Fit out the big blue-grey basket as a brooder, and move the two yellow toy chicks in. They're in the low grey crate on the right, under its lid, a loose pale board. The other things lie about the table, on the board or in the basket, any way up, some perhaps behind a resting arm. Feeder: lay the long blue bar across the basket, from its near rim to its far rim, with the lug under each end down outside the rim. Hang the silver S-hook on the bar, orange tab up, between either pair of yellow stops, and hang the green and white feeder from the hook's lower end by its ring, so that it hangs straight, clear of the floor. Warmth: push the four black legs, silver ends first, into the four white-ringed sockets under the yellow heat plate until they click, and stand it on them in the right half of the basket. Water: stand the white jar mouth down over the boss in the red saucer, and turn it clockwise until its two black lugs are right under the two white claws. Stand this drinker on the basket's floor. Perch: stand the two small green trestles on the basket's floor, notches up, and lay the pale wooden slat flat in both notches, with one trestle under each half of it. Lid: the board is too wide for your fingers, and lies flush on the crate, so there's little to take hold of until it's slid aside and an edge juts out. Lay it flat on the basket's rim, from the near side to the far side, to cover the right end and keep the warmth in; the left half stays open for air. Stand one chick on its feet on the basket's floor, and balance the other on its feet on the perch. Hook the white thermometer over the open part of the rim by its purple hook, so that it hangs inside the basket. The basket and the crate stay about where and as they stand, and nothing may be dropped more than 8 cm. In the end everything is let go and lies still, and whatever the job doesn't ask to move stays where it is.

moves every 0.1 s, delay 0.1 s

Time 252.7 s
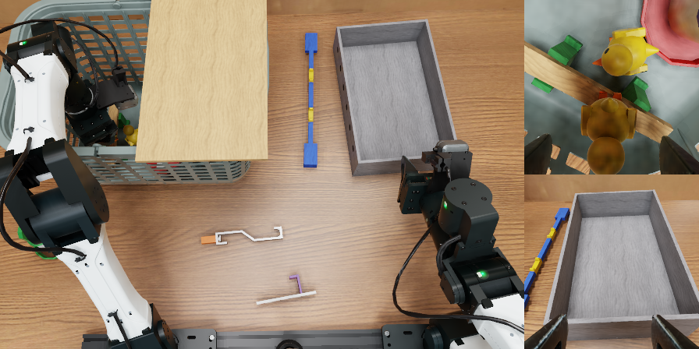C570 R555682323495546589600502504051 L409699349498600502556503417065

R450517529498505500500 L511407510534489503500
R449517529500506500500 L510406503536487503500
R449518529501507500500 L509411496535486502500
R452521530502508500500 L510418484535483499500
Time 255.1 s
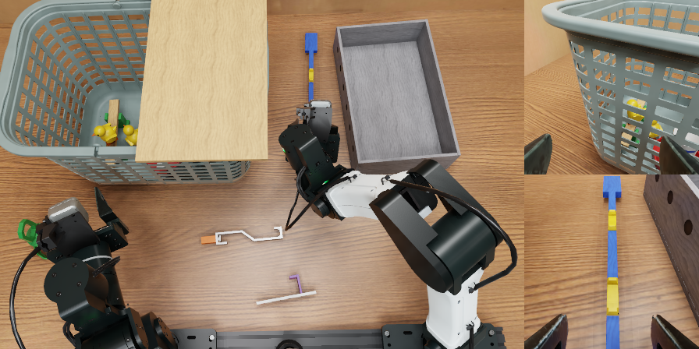C570 R515712356505550587600500494051 L416668303459519589591499542065

L499496497503498499500
L500497498
hold
hold
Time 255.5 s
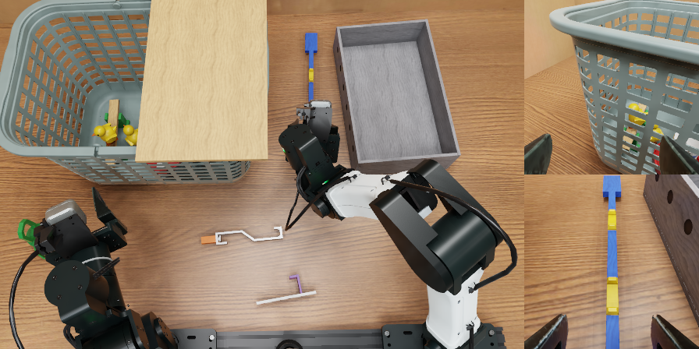C570 R515712356505550586600500494051 L416667302457517589590497544065

hold
hold
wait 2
R500504505
R501507510
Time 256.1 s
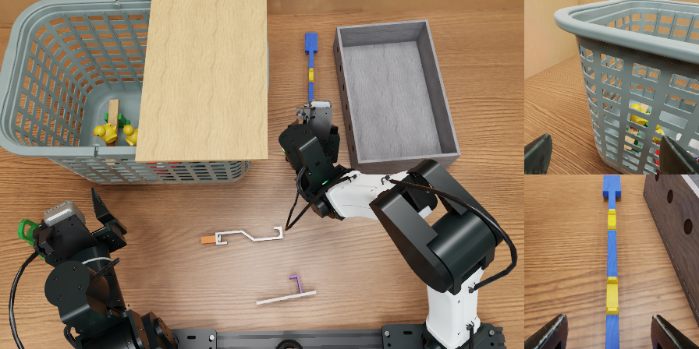C570 R515712356505550586600499494051 L416667302456517588589497545065

R503512519
R502514525
R500513527
R498513524500497500500
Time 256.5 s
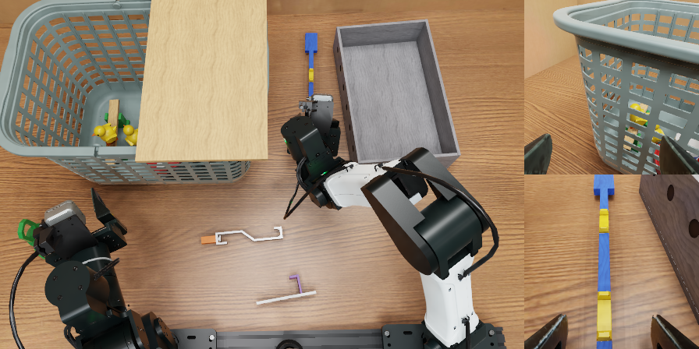C570 R517717364508551586600500491051 L416667302457517588589497545065

R496511523500496500500
R496511522500496500500
R496508518501496500500
R496506514501497500500
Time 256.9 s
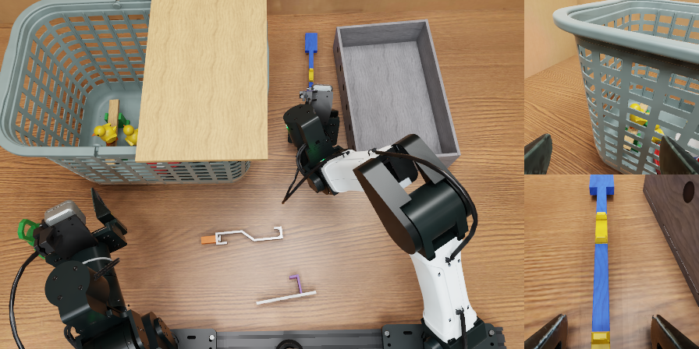C570 R518721371508551586600500491051 L416667302457517588590497544065

R496503508500497499500
R496504503499497499500
R497504500499497499500
R498504499499497499500
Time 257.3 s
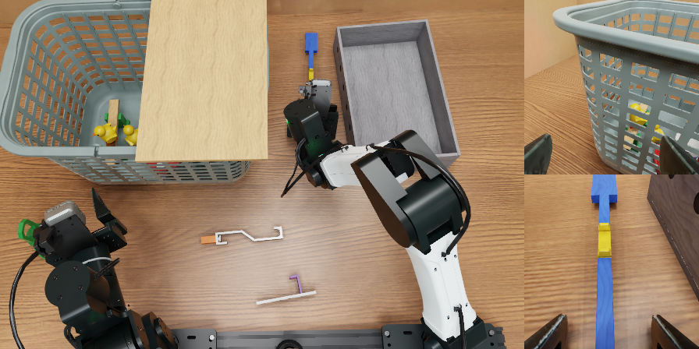C570 R517721374507549587600500491051 L416667302457517588590497544065

R498504499499497499500
R498504499499497499500
R498504499
R499504499
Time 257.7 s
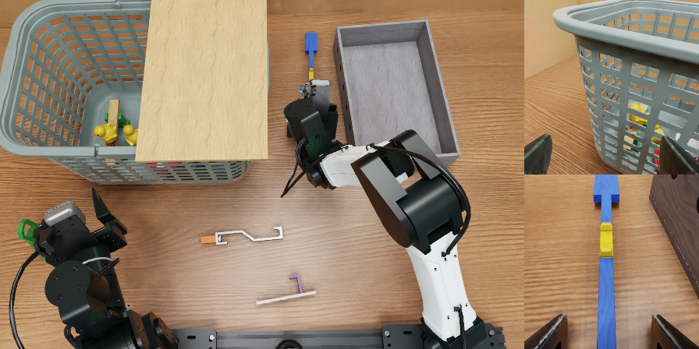C570 R517721374506550587600500493051 L416667302457517588590497544065

R499504498
R500504498
R501504498
R501504498
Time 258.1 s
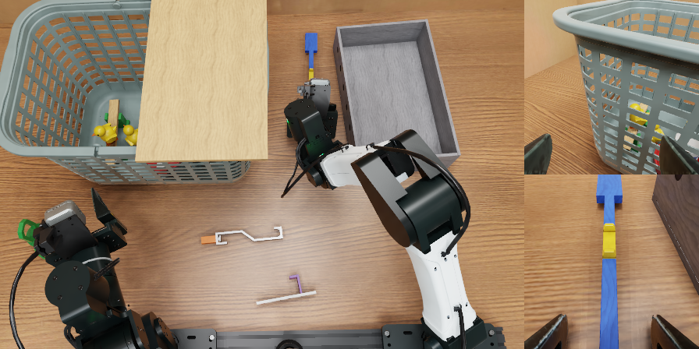C570 R516721374506549587600500494051 L416667302457517588590497544065

R501504498
R501504498499500500460
R501504498499500500460
R500504497499500500470
R499505496498500500487
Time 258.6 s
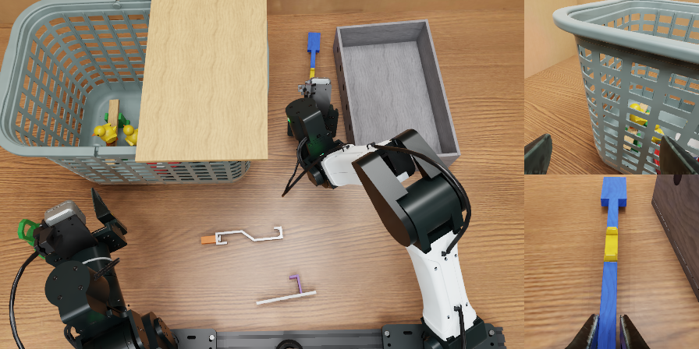C570 R517721375505548587600500494011 L416667302457517588590497544065

R500506495498500499490
R500506495498500499491
R500506495498500499491
R500506495
R501506496
R502505496
R502505496
R502505496
R502505496
R502505497
R502505497
R502497497
R501488497
R503476491497499499491
R503464486497498499491
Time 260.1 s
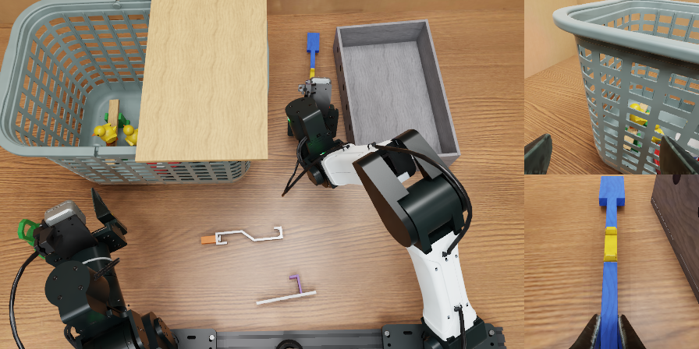C570 R517721374506550586600499494010 L416667302457517588590497544065

R501446480498496500491 L506494502497504504485
R498433477501495502491 L511488504494508507485
R495418481508495505491 L521478504490515515492
R493407486515496507491 L529465505487522521500
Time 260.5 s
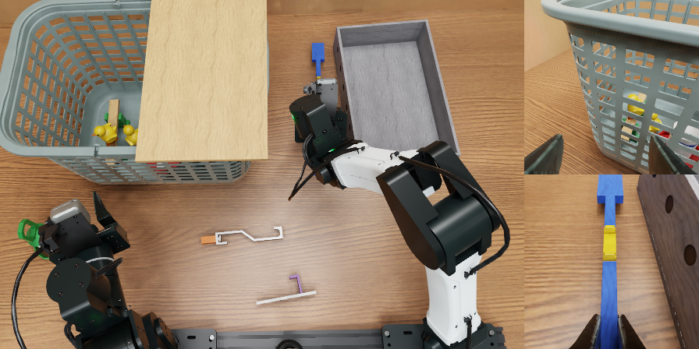C570 R520711365506559581600494497010 L418669302461524589592503539051

R491398493523495510491 L536459504486528527500
R492397497527494511491 L539457503486532531500
R492399498528491509491 L540458501487535533500
R493401495526488506491 L539458499488536534500
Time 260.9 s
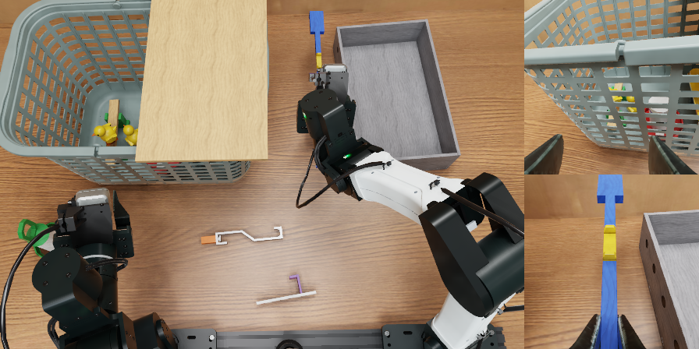C570 R518689364498543590600504501010 L428661302478534591596526513051

R486404487525482500491 L537459498490538534500
R479405480526476496491 L536460497492539534500
R468413469526469490491 L534460497493540533500
R460421460525464485491 L534459497495541533500
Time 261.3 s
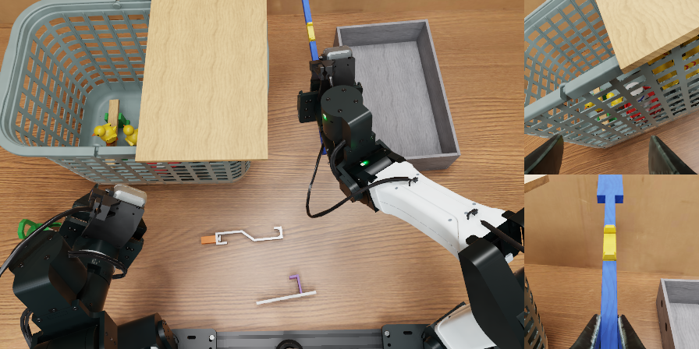C570 R514666361481523595598502519010 L439652299500547588581551472051

R455431450526461481491 L532457498497542531500
R451436442527458479491 L530456498498544530500
R453443435529458479491 L529453503500545526500
R456444431532457480491 L531451508502548522500
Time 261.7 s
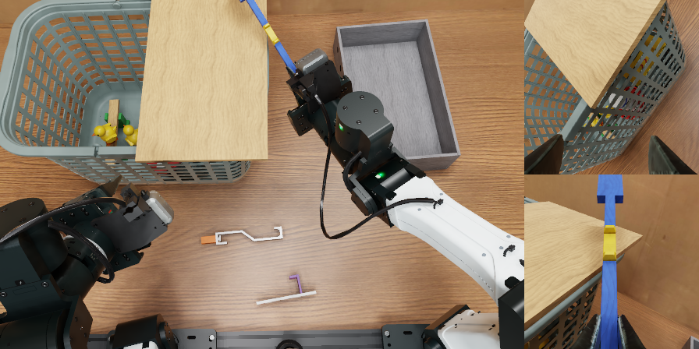C570 R501652350449513585582479552010 L448642297519561577546563438051

R458445427534457483491 L532453516504548517500
R459444424535457485491 L532455522505548513500
R459457426531459487491 L530468525506540508500
R459465429527460489491 L527479526508532505500
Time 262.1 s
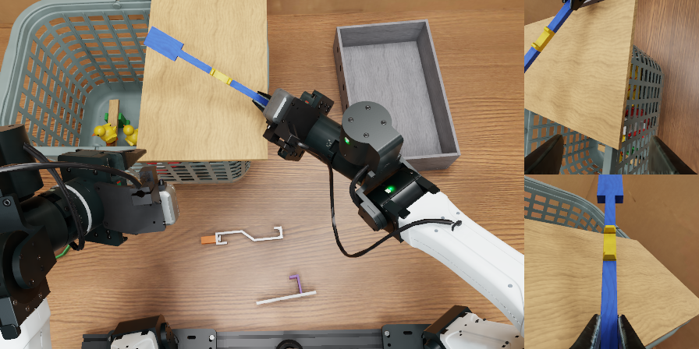C570 R488647331420512559547451574010 L457630301540570559503563423051

R467465444522468495491 L521493517506520502500
R476462457518476499491 L516496509506512500500
R486466472514485502491 L510494504506506499500
R493466484512491505491 L507496502503504498500
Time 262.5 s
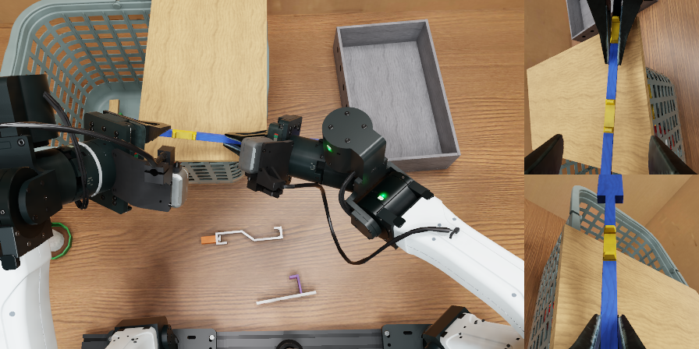C570 R478647316407517533516439578010 L462629308549570552485565425051

R497466491510495506491 L505497500502503498500
R498466493509497506491 L504497501502502498500
R498466494508498506491 L504497501502502498500
R498466495508498506491 L504496500502502498500
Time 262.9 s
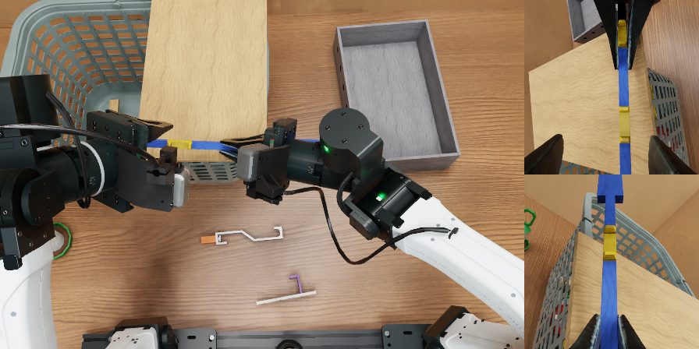C570 R477647315406517529512437577010 L463629308549570552485566426051

R499470495507498506491 L504497500
R501478495505499504491 L503498500
R502485495503499503491 L502499500
R502489496
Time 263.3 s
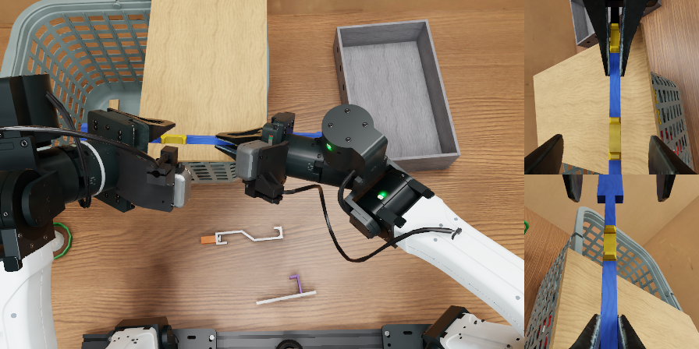C570 R476641314405512528514434573010 L464628308551568552485567427051

R501494498
R500498500
hold
hold
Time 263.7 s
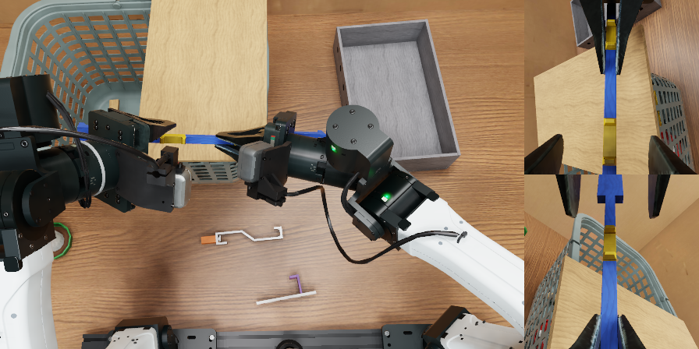C570 R477639313405510528514433573010 L464628308551568552485567427051

L503504503
L506509506500498500500
L510516510499496500500
L510521512497493500500
L509523514496493501500
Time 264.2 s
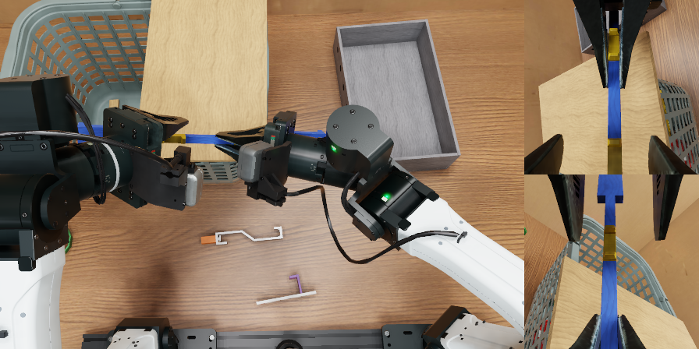C570 R477639313405510528514433573010 L468630310553566553482570431051

L506524515495492501500
L503520513496493501500
L501516510496493501500
L498510506497494501500
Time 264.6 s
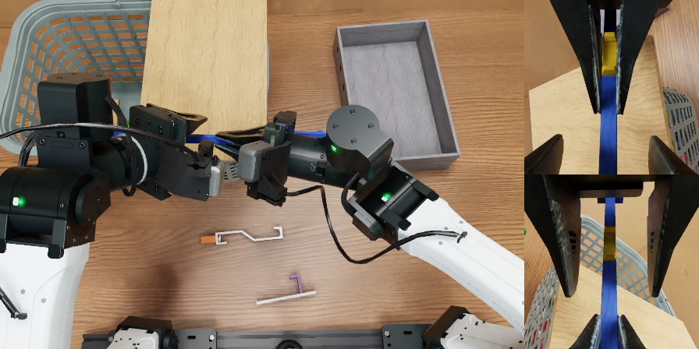C570 R477639313405510528514433573010 L472637314552567553484569429051

L496506504497495501500
L495504503498495501500
L496503503498496501500
L496503503498496501500
